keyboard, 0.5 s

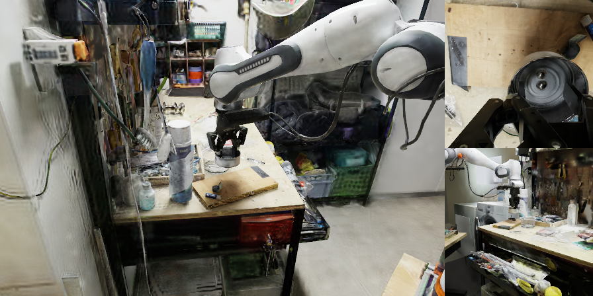R 20 452 861, -1 100 -2, -86 -1 -50, 52. Camera 564, 0 44 90, 100 -1 0

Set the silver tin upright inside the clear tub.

> w1 z37
